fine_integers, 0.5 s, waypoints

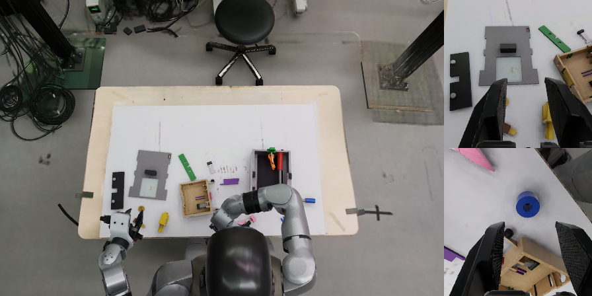R 146 27 61, 1 1 -100, -72 69 0, 42. L 170 288 172, 81 -16 -57, -16 -99 5, 31. Camera 65 38 1115, 31 -1 -95, -1 -100 1
14641,2707,6117,-12298,28777,85,4185,17027,28761,17240,26761,-1893,13978,3148

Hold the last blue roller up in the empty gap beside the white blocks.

14631,2820,4555,-12014,28908,128,4314,17034,28737,17222,26749,-1887,13975,3092
